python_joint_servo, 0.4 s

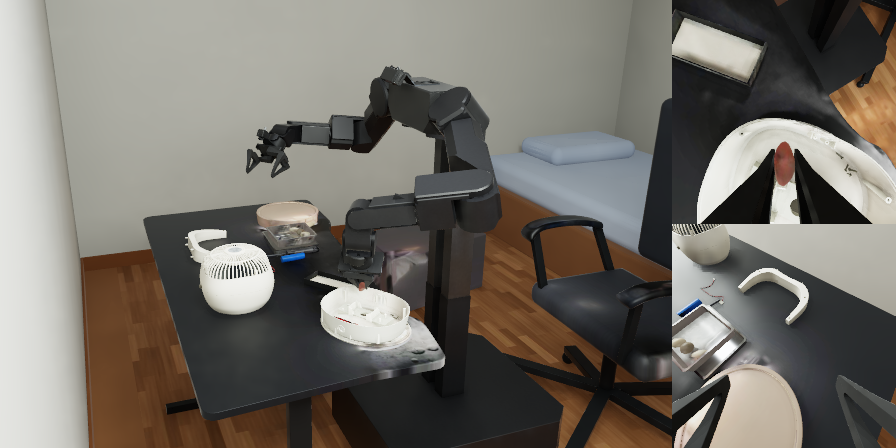R joints 8 56 -17 -89 -62 50 46, 374 -428 174, 61 50 -61, 63 -77 1, 99. L joints 49 -62 -65 96 -18 -79 26, 310 312 79, -22 -40 -89, -85 52 -2, 17. Camera 908 1746 802, -32 -88 -34, -94 35 0
right.servo_j([0.135, 0.978, -0.300, -1.546, -1.087, 0.871, 0.810])
right.gripper.move(0.099)
left.servo_j([0.851, -1.074, -1.132, 1.672, -0.314, -1.375, 0.449])
left.gripper.move(0.017)

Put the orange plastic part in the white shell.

left.servo_j([0.862, -1.071, -1.229, 1.622, -0.351, -1.301, 0.466])
left.gripper.move(0.010)
